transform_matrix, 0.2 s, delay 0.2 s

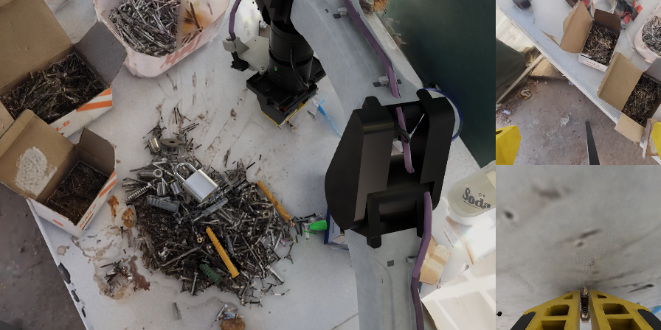R 397 -106 13, -14 -24 -96, 86 -52 0, 6. L 275 356 328, 51 2 -86, 2 -100 -1, 94. Camera -3 -7 718, 39 -9 -92, 27 -94 21
right matrix: 0.497 0.856 -0.142 0.397 0.823 -0.517 -0.235 -0.106 -0.274 0.000 -0.962 0.013; gripper: 0.006
left matrix: 0.859 0.019 0.511 0.275 0.013 -1.000 0.015 0.356 0.511 -0.007 -0.859 0.328; gripper: 0.094

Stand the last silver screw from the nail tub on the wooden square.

right matrix: 0.597 0.798 0.077 0.403 0.800 -0.586 -0.127 -0.103 -0.056 0.137 -0.989 0.049; gripper: 0.000
left matrix: 0.859 0.019 0.511 0.275 0.013 -1.000 0.015 0.356 0.511 -0.006 -0.859 0.328
